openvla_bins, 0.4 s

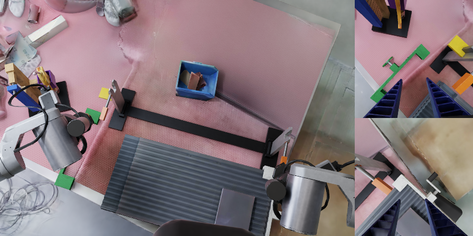R 296 184 899, 27 9 96, 48 85 -21, 48. L -293 24 973, -16 -11 98, 88 -47 9, 48. Camera 1105, 0 -32 -95

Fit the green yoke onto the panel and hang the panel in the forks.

128 149 131 124 147 182 126 108 137 140 127 105 75 128
